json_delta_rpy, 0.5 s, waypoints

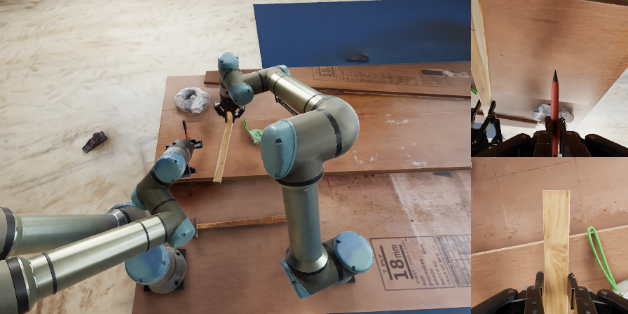R 607 45 81, -3 1 -100, -19 -98 0, 29. L 426 210 180, 75 0 -67, -8 99 -9, 8. Camera -123 43 962, 52 -1 -86, -4 -100 -1

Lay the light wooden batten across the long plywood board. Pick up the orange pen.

{"right": {"position": {"x": 33.9, "y": 30.2, "z": -19.4}, "rotation": {"roll": -0.1, "pitch": 0.4, "yaw": 11.4}, "grip": 0.00}, "left": {"position": {"x": 0.0, "y": 0.0, "z": 0.2}, "rotation": {"roll": 0.0, "pitch": 0.0, "yaw": 0.1}, "grip": 0.00}}
